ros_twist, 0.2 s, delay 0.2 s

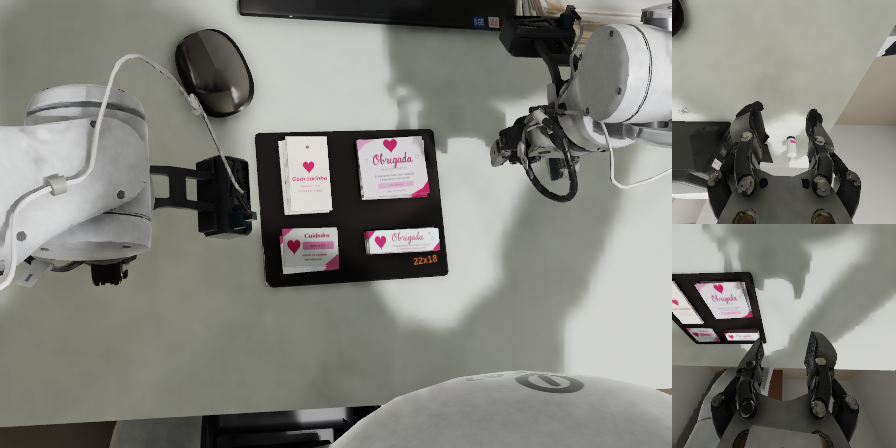R 356 -184 112, 0 0 -100, 4 -100 0, 60. L 268 250 133, 0 0 -100, -100 -5 0, 54. Camera 152 198 873, 16 -21 -96, -4 -98 21

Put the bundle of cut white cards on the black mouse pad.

finished: true
